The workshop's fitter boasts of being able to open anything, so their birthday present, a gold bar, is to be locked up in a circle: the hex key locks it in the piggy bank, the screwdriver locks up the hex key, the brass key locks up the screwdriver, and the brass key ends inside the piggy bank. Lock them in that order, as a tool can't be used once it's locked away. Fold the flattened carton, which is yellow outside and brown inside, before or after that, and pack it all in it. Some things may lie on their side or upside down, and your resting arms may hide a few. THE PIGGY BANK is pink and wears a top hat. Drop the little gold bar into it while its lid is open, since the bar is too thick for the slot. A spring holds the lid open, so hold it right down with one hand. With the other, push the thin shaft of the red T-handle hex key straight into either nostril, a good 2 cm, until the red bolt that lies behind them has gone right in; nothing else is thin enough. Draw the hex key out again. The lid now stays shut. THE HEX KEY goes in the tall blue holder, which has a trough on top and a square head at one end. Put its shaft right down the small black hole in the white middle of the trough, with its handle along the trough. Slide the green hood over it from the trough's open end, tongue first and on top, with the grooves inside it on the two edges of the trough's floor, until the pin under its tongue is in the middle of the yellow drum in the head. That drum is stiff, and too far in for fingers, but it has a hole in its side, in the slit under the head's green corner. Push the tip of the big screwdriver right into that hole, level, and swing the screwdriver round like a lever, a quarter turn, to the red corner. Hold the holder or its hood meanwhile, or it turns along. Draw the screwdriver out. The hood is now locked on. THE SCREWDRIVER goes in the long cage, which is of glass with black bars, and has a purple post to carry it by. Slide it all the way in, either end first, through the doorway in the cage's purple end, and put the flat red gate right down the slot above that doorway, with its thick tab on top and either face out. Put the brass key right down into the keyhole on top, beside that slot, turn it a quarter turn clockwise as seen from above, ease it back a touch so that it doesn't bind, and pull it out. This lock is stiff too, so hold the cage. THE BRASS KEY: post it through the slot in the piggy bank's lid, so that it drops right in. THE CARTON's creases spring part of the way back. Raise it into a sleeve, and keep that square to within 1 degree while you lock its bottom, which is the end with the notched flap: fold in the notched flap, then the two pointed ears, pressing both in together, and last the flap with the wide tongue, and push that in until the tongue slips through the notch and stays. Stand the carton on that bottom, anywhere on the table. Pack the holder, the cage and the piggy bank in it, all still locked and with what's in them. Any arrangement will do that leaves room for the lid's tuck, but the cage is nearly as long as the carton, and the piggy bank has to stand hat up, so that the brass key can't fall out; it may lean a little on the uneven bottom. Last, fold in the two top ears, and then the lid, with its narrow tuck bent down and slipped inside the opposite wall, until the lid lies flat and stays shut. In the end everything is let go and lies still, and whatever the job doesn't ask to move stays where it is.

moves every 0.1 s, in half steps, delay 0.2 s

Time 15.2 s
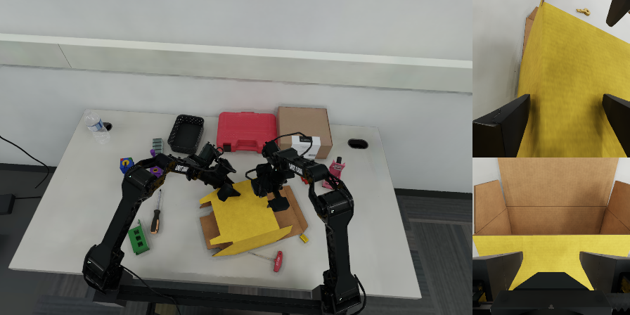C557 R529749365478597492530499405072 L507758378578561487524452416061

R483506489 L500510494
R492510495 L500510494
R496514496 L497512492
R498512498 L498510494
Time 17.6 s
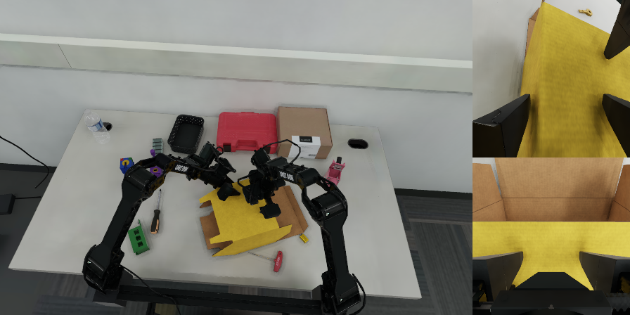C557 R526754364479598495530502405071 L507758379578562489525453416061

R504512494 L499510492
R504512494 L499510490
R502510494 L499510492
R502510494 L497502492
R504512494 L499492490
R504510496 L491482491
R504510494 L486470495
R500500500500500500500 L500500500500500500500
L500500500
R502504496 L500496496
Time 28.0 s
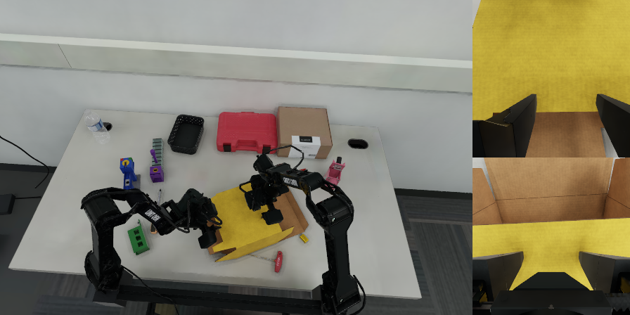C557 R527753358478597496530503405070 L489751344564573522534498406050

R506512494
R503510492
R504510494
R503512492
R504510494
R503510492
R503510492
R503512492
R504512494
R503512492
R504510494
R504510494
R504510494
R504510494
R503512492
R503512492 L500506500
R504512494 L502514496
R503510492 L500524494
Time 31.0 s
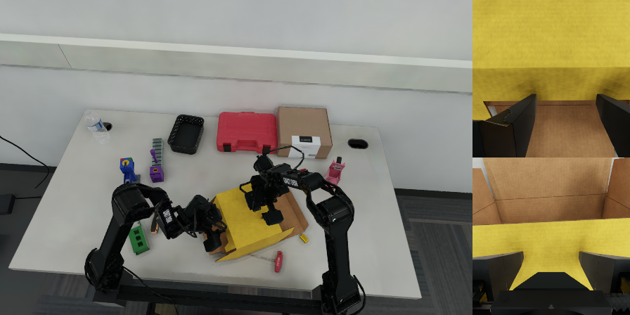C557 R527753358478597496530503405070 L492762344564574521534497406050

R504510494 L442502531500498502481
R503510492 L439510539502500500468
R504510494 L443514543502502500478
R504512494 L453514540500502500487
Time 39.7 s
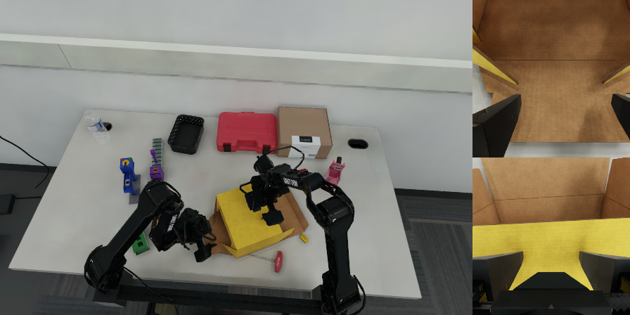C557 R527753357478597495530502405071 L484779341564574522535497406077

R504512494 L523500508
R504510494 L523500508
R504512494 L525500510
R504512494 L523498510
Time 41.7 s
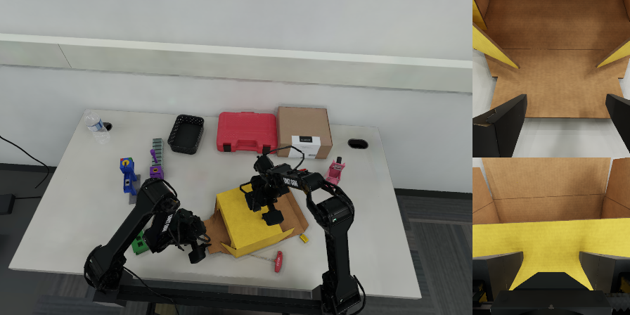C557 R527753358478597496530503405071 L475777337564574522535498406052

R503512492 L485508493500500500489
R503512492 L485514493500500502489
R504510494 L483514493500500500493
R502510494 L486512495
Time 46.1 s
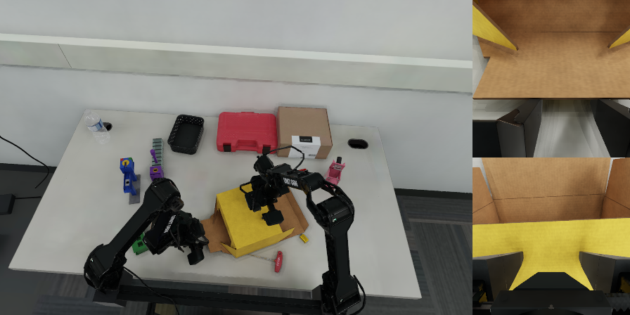C557 R527753358478597496530503405071 L478782339564574522534498406040

R504512494 L521476508
R504512494 L521476510502500498500
R503512492 L525474512
R503512492 L529472514
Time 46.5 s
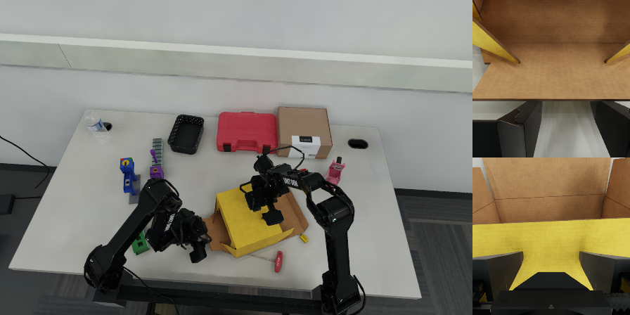C557 R527753358478597495530502405071 L479779339562576521535498406040

R504512494 L533470515
R504512494 L531476514
R504510494 L527480510
R504510494 L525480512
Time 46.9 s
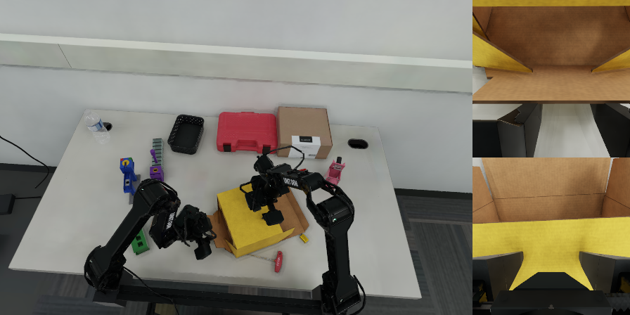C557 R527753358478597496530502405071 L485774342564574522534499406040

R502510494 L527482512
R502510494 L529484512
R504512494 L527488512
R502512494 L525490510
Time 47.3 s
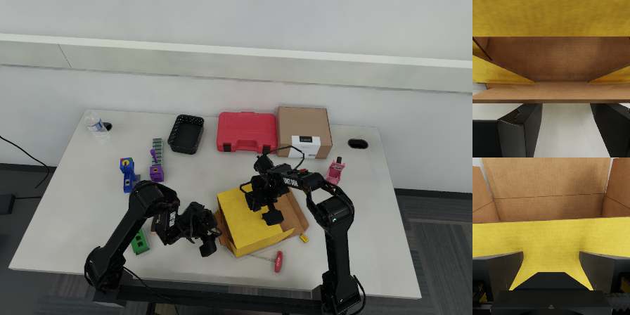C557 R527753358478597496530502405071 L489772344564574522534499406040

R502510494 L521494508
R502510494 L521494510
R502512494 L521496508
R503512492 L521498508
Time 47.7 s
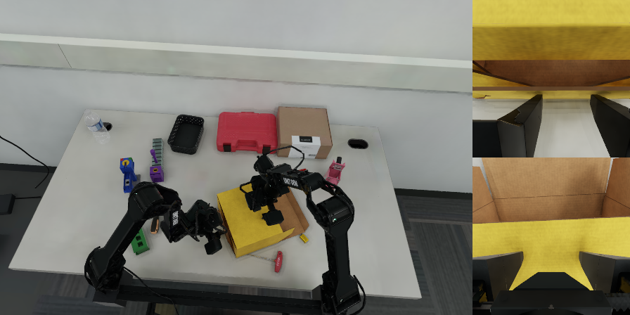C557 R527753358478597496530502405071 L494771345564574522534499406040

R504510494 L519500509
R503512492 L519500509
R502512494 L517502507
R503512492 L521500508
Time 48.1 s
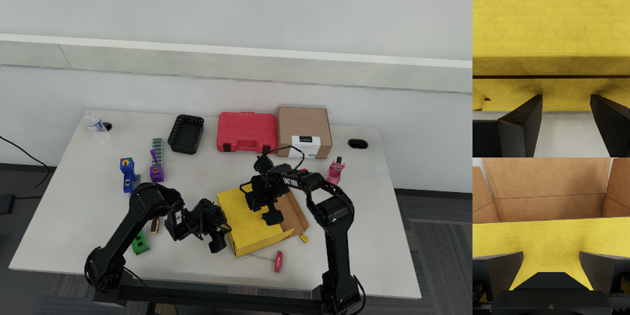C557 R527753358478597496530502405071 L497772346563574522534499406040

R504512494 L515496507
R502510494 L508490505
R504510494 L494482500
R504512494 L486472495
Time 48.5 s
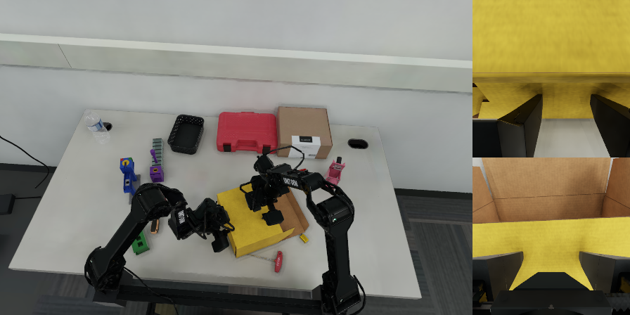C557 R527753358478597496530502405071 L499772347563574522534499406040

R501512492 L477464492
R504510494 L471464488
R504510494 L471468490
R502510494 L473476490
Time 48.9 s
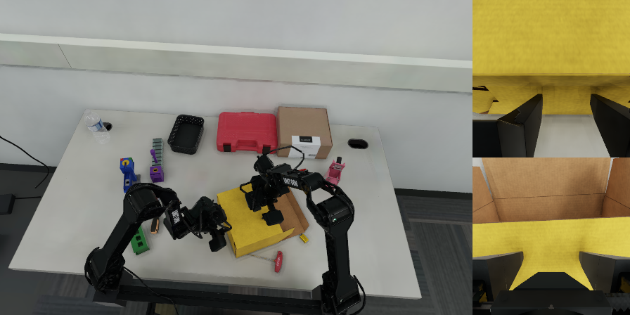C557 R527753358478597496530502405071 L495765346564573523535499406040

R503512492 L481484493
R502510494 L490488497
R502510494 L496494498
R502510496
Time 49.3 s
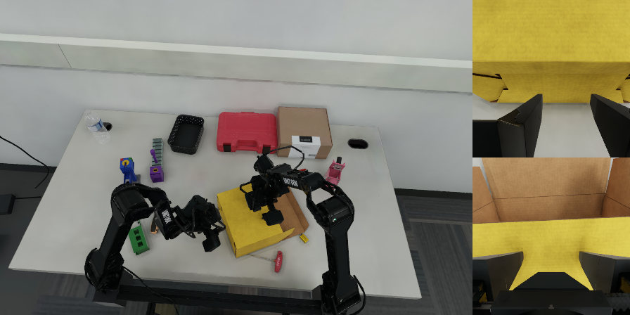C557 R527753358478597496530502405071 L491762345564573523535499406040

R502510494
R502510494
R503512492
R503512492
R503512492
R504510494
R504510494
R502510494
R502512494
R503512492
R503512492
R504512494
R504510494
R503498492 L482494501496492500500
R503486492 L464486505494484502500
R505478492496502498500 L444478508491476507500
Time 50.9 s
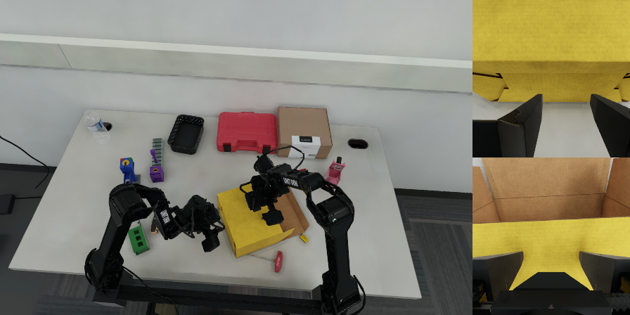C557 R527753358478597496530502405071 L490761344564573523535498406040

R504466496498506502500 L435472509491472507500
R500472502500506504500 L452478506492480505500
R504480500496510506495 L452478506492480505500
R508486497495516508495 L442474507492474507500
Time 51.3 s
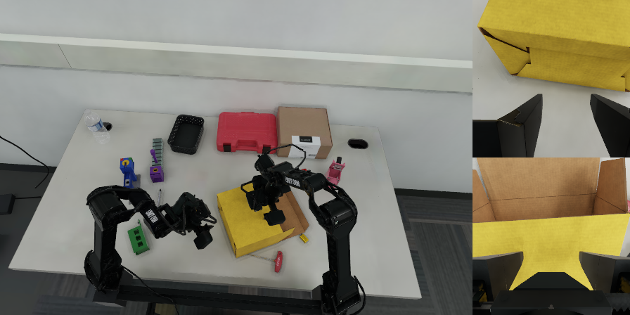C557 R529749356478597493527500404070 L478755346556578529552494415040

R508486497495516508500 L444478506492476507500
R510492497495520510495 L446478506492476507500
R510494495493524513495 L442472507490474505500
R510496497493522511500 L446478504492478505500
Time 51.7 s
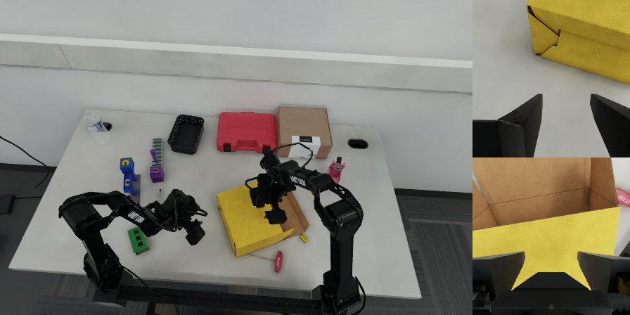C557 R530747355473596492518497402065 L469751347549581533563493423040

R508494497493522511495 L446478506492476505500
R510494497493524513495 L440472507491474507500
R510496495493522513500 L446476508492476507500
R508494495493522513495 L446476506492476507500
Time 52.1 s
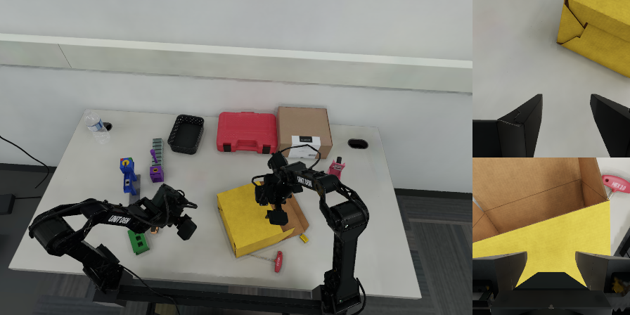C557 R533747354463593492498491400058 L456746348537586536578492438040

R510492495491524513495 L440472507492474507500
R510494497493520511500 L446474508492476505500
R510494497493520513494 L446474508492476505500
R510492495491524515495 L440472507492474507500
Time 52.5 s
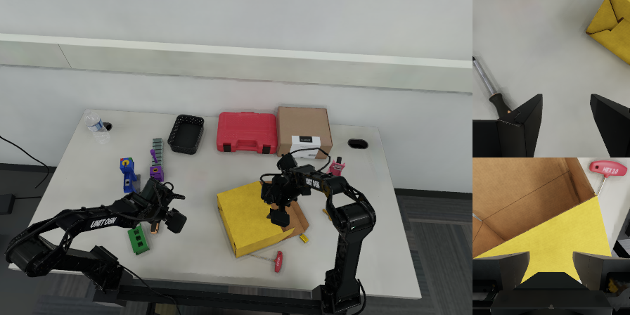C557 R535746353456589493485485402053 L445741349528589537588493452040

R510492495491520513500 L446476506492476507500
R508490497491520511495 L446476506492478507500
R510490495491522513495 L440470509492474507500
R508492495491520513500 L446474506494476504500
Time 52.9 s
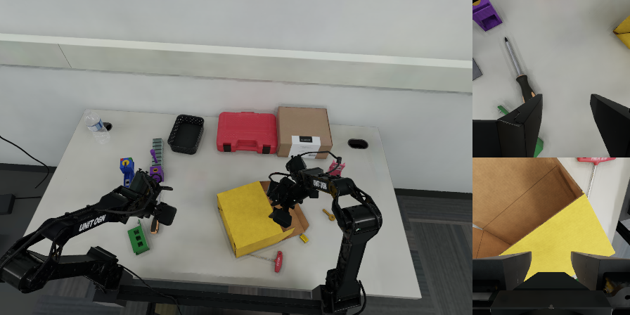C557 R537744352448585495472477407047 L434735350517592535595495468040

R510490495491524515494 L448476506494476504500
R511486493489528517495 L442474507492474507500
R513484493485530519492 L452476506492480505500
R511484493485530519495 L468484505496488504500
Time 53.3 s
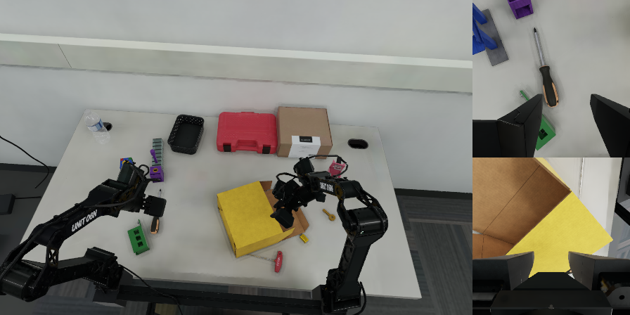C557 R539743350440580499460468414041 L424731351509594533599497483040

R513484493486530521492 L486492501
R513482491486530521495 L498496502
R511480491486528521500
R511480491486528523500
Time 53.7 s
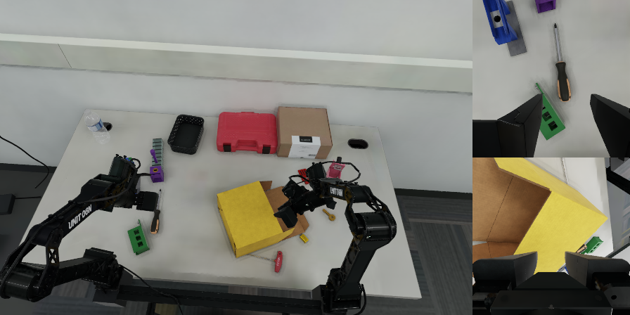C557 R542739348429570505447452430032 L420729352505595532599498489040

R513480491484528523500
R513480491484528523500
R513480491484528523500
R513480491484526523500
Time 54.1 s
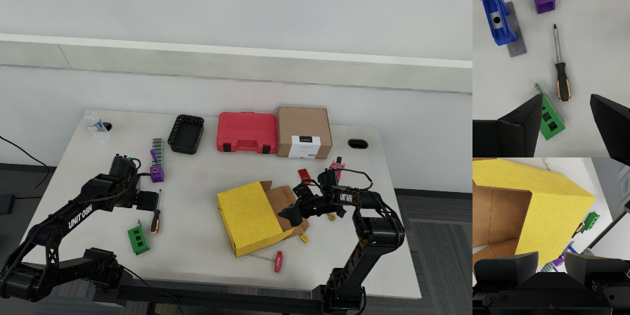C557 R544736346422561512444438446032 L420729352505595532599498488040

R510492505484524525500
R505506518484524525500
R499528536484522525500
R495544544484520523500
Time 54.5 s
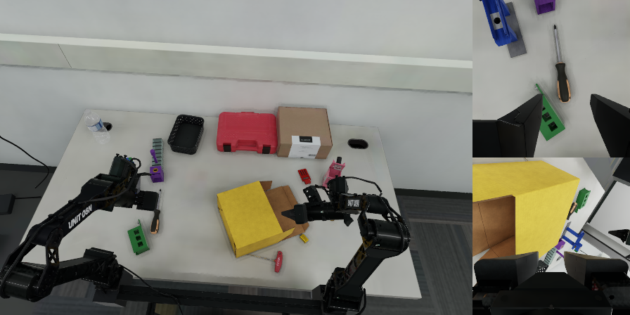C557 R546735347415549521447424464032 L420729352505595532599499488040

R495536537489512517500
R494530529491508513500
R494532523491506513500
R494532521491508513500
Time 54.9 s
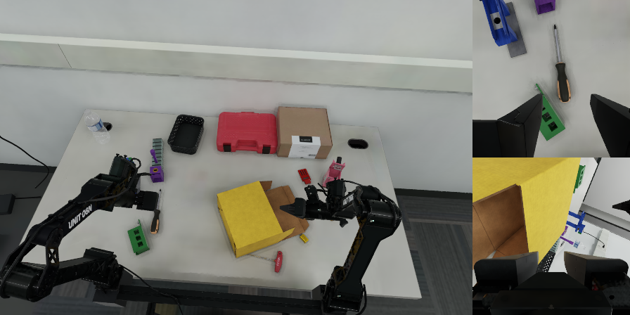C557 R545743353412541525454415477032 L420729352505595532599499488040

R495526516493506511500
R495518512495504508500
R495514510496502506500
R497512508498502504500
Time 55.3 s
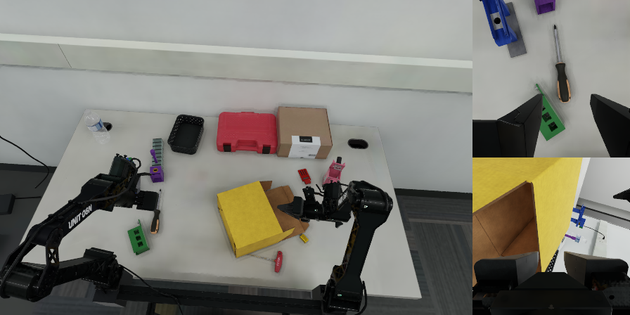C557 R544748356411536527459410484032 L420729352505595532599499488040

R496510506498500504500
R496510506498500504500
R496510506498502504500
R498510506498502504500
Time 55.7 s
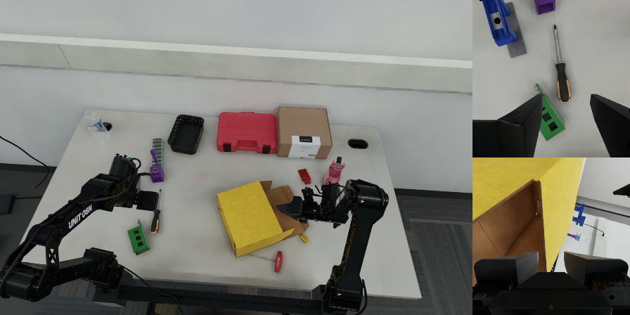C557 R543751357410534527462409486032 L420729352505595532599499488040

R498508504496502504500
R498504504
hold
hold
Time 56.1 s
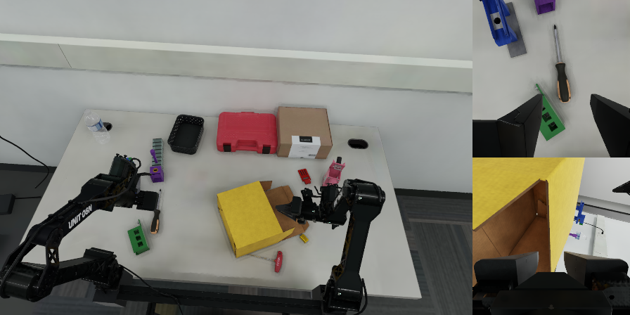C557 R543753358409532528464407489032 L420729352505595532599499488040

hold
hold
R494500502
R486502505
R476506506502498502500
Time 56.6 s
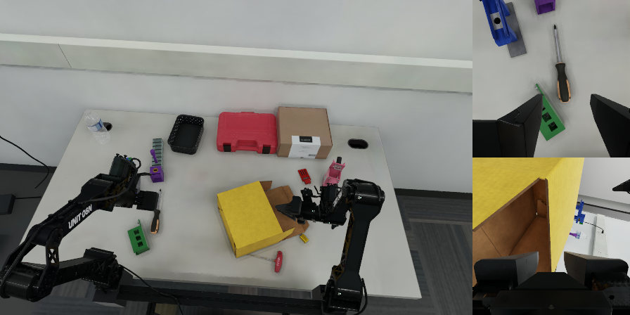C557 R543753358409532528464407488032 L421729352505595532599499488040

R475508508
R482506505
R486502505
R488504505
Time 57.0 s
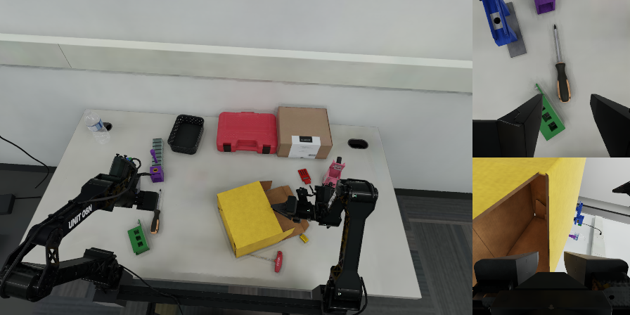C557 R538754359409531527465407488032 L420729352505595532599499488040

R486504505
R488504503
R492502505
R494502504
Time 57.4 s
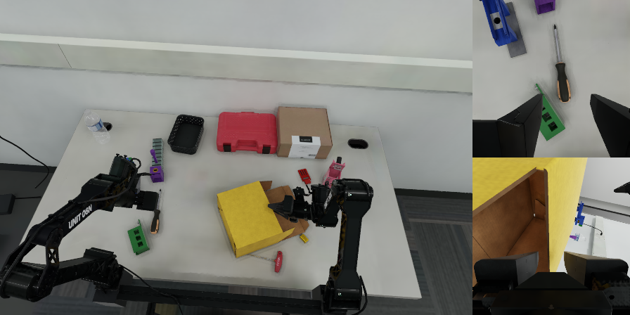C557 R536755360409531527465407487032 L420729352505595532599499488040

R492502505
R490502505
R494500502500500500469
R498500502502500500469
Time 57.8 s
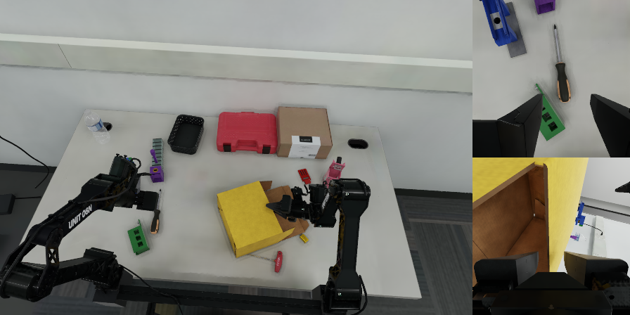C557 R534755361409531527465407488032 L420729352505595532599499488040

R500500500500500500482
R502500500500500500492
R500500500500500500492
R500500500500502500492
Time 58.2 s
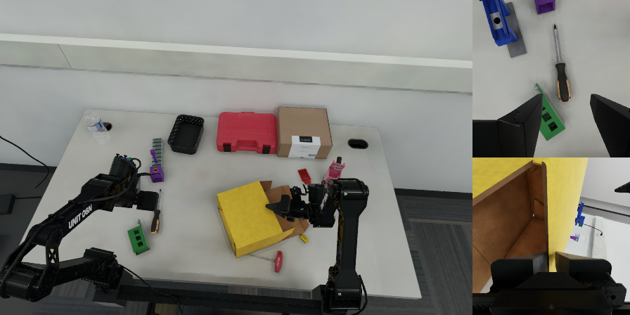C557 R534755361409531527465407488010 L420729352505595532599499488040

hold
hold
hold
hold
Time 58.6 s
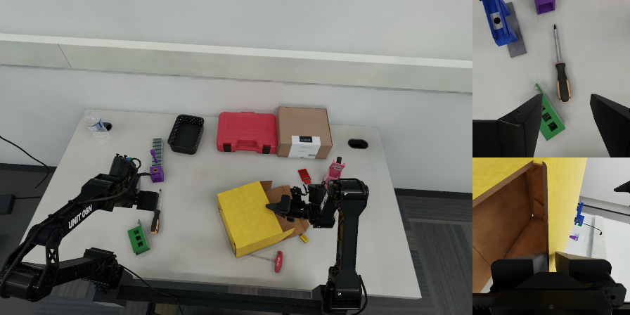C557 R534755361409530527465407488009 L420729352505595532599499488040

R494488496
R483478493
R469464486
R461456483
R455454484
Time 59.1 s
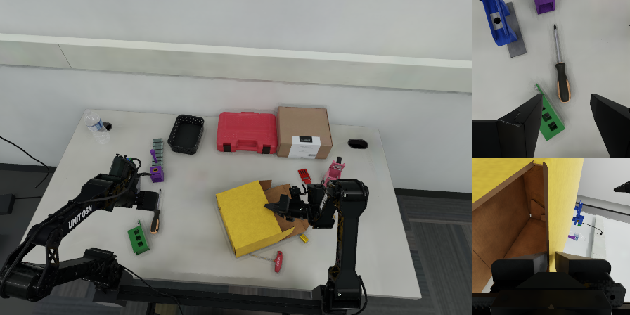C557 R531751360409531528464407487008 L420729352505595532599499488040

R451454484500500498495
R449456490503500492500
R450456498505500486500
R451458510508502477500
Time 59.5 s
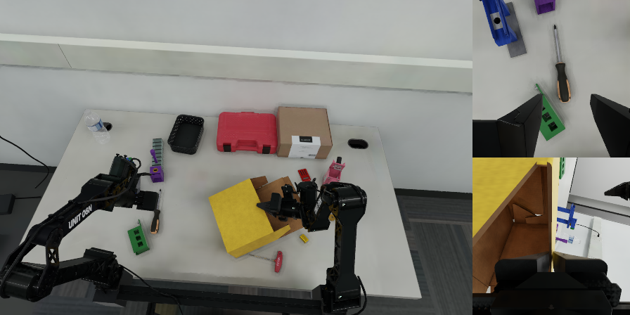C557 R521742357410533527462408487003 L420729352505595532599499488040

R449458516510502473500
R445462520512500469500
R444466522514500469499
R444474522515498467499
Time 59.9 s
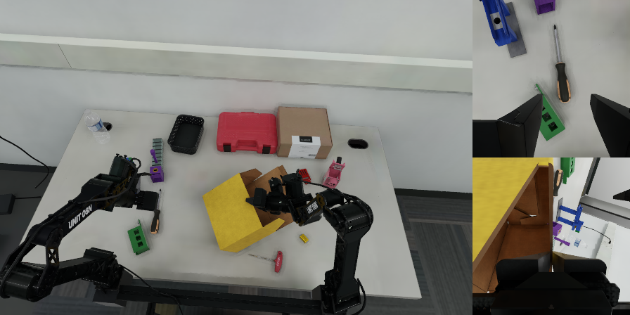C557 R511735359418548530445418481003 L421729352505595532599499488040

R444480522515496467499
R444486522515492467499
R445492520514488469499
R449496516516482469499
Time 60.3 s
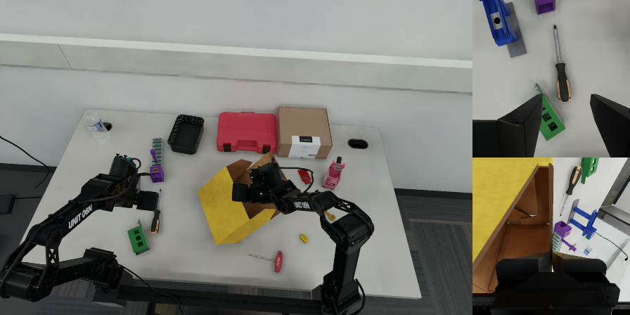C557 R499732365431565533427438469003 L420729352505595532599499488040

R451498514516480471499
R455504510516478473499
R456506507516476477499
R461508509518474478499
